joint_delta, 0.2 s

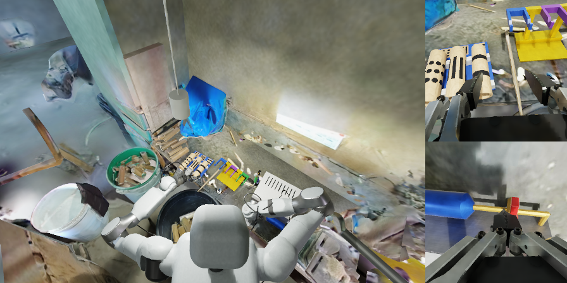R joints 34 42 -111 120 -33 -32 -66, 365 -303 60, 33 -36 -87, 54 83 -14, 0. L joints 28 -37 18 -96 -55 31 8, 603 151 165, 62 -50 -60, -62 -78 0, 60. Camera -110 18 1335, 67 2 -74, 4 -100 1

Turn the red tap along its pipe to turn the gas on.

R487522517500506483488500 L500500500500500500500501
